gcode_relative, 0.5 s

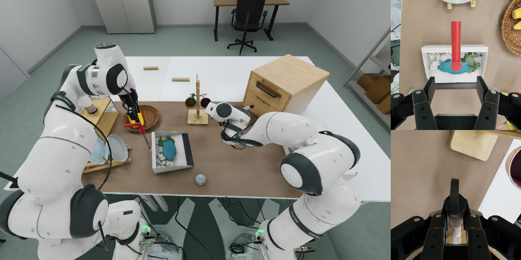R 626 -108 171, 61 -3 -79, 75 33 57, 20. L 429 320 380, 2 -1 -100, 98 20 2, 62. Camera -129 9 965, 63 3 -78, 3 -100 -2

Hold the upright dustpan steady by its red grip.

T1 G91 G1 X-3.4 Y5.1 Z-33.6 A2.2 B-7.8 C-0.3 S0.3
T2 G91 G1 X0.4 Y-0.2 Z0.1 A0.0 B0.0 C-0.2 S61.6
